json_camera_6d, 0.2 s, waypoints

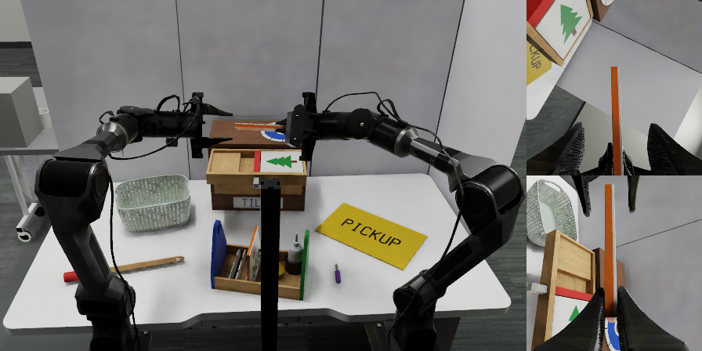R 42 -107 1055, -72 -6 70, 5 -100 -3, 8. L -85 -113 1089, 86 -3 50, 2 -100 -8, 47. Camera 870, 0 -84 -54
{"right": {"position": [0.042, -0.107, 1.055], "rotation": [-0.696, -0.011, -0.718, 0.049, -0.998, -0.031], "gripper": 0.008}, "left": {"position": [-0.085, -0.113, 1.089], "rotation": [-0.503, -0.077, 0.861, 0.016, -0.997, -0.080], "gripper": 0.047}}

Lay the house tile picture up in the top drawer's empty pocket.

{"right": {"position": [0.043, -0.108, 1.052], "rotation": [-0.695, 0.055, -0.717, 0.012, -0.996, -0.089], "gripper": 0.000}, "left": {"position": [-0.083, -0.113, 1.085], "rotation": [-0.461, -0.085, 0.883, 0.022, -0.996, -0.084], "gripper": 0.048}}
